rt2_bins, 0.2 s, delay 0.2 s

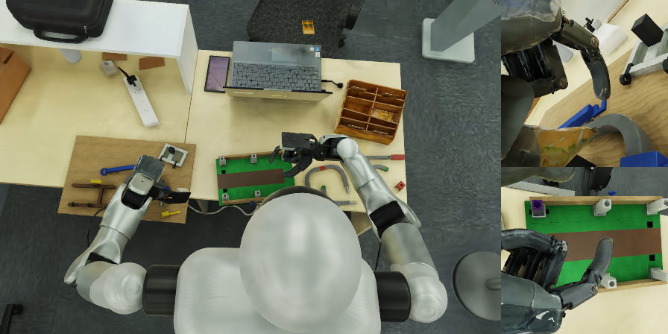R 372 -30 192, -65 62 -43, 75 58 -31, 55, tips 24 100 131, 18 160 138, 2 107 74, -19 110 78, -39 109 74. L 374 379 49, 4 33 -94, -99 11 0, 30, tips 55 -111 115, 58 -147 129, 28 -105 67, 7 -114 72, -12 -119 68. Camera -21 46 1323, 33 1 -94, 3 -100 0

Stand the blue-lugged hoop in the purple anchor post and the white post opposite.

0 128 128 128 128 128 128 88 128 128 128 128 128 128 128 128 128 128 128 128 128 128 128 128 129 128 129 128 128 181 128 128 128 128 128 128 128 128 128 128 128 128 128 128 128
